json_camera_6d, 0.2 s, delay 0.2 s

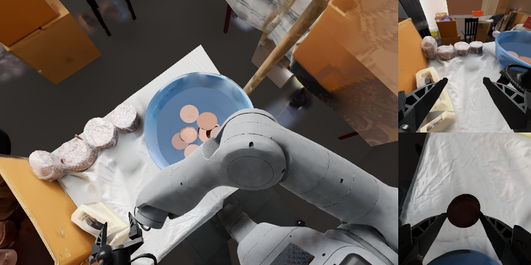R -111 256 748, 1 26 97, -91 -40 11, 73. L -263 283 611, -32 -56 76, 91 -39 10, 82. Camera 831, 0 -26 -97
{"right": {"position": [-0.111, 0.256, 0.748], "rotation": [-0.415, 0.880, -0.232, -0.910, -0.399, 0.112], "gripper": 0.073}, "left": {"position": [-0.263, 0.283, 0.611], "rotation": [-0.242, -0.727, -0.642, 0.914, -0.392, 0.099], "gripper": 0.082}}

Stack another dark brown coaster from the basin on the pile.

{"right": {"position": [-0.111, 0.258, 0.753], "rotation": [-0.414, 0.880, -0.233, -0.910, -0.398, 0.113], "gripper": 0.058}, "left": {"position": [-0.263, 0.283, 0.611], "rotation": [-0.242, -0.727, -0.642, 0.914, -0.392, 0.099], "gripper": 0.082}}
